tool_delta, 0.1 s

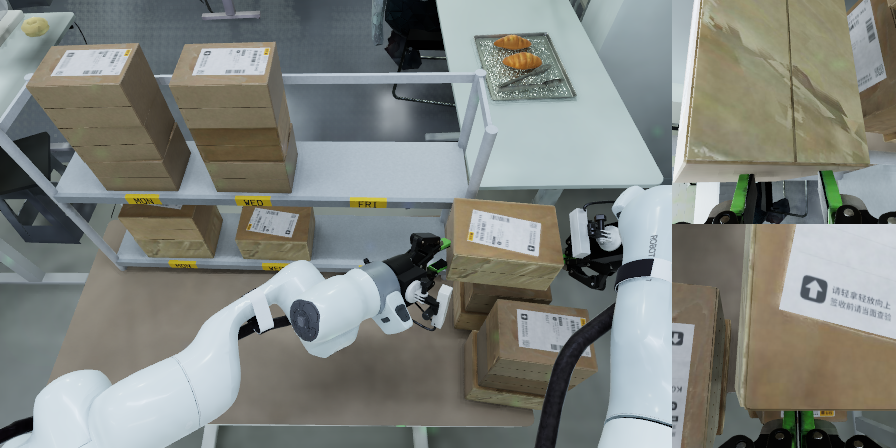R 385 762 416, -45 85 28, 10 -26 96, 0. L 172 775 450, 76 36 54, -6 86 -50, 41. Camera 1118, -5 82 56, 100 6 0

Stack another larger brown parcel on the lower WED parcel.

R566491515499495498501 L489498448500494499500
